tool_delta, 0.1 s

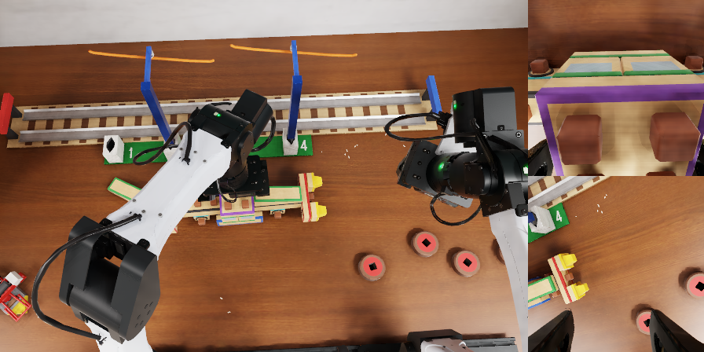R 238 642 262, -12 92 38, 92 25 -30, 48. L -57 783 283, 1 100 0, 100 -1 9, 81. Camera 899, 0 93 37, 100 0 0

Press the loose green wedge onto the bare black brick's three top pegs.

R500500500500500500501 L498500460494510500501
